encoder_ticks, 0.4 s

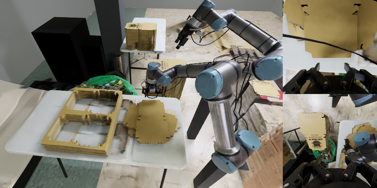R joints 45 -127 111 -95 -71 -42, 368 -328 429, 47 -1 -88, -1 100 -1, 88. L joints 40 -57 90 -123 -90 36, 524 -151 56, 0 0 -100, 100 7 0, 87. Camera 519 698 948, 7 -70 -71, -100 -10 0
2560,598,3312,971,1241,1572,88,2502,1398,3074,647,1023,2457,87

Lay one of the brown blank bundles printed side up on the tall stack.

2560,598,3312,971,1241,1572,88,2514,1432,3122,567,1023,2469,87
